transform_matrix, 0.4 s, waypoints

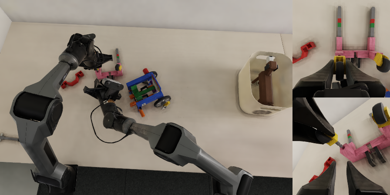R 376 219 71, 84 43 -34, 12 -74 -66, 16. L 432 235 114, 23 6 -97, 22 -98 -1, 19. Camera -3 0 878, 37 2 -93, 6 -100 0
right matrix: 0.534 0.116 0.838 0.376 -0.515 -0.741 0.431 0.219 0.671 -0.661 -0.335 0.071; gripper: 0.016
left matrix: 0.949 0.216 0.232 0.432 0.206 -0.976 0.065 0.235 0.240 -0.013 -0.971 0.114; gripper: 0.019

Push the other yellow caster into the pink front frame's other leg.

right matrix: 0.535 0.116 0.837 0.376 -0.514 -0.741 0.432 0.219 0.670 -0.661 -0.337 0.071; gripper: 0.015
left matrix: 0.948 0.215 0.233 0.433 0.208 -0.977 0.057 0.235 0.240 -0.006 -0.971 0.102; gripper: 0.000
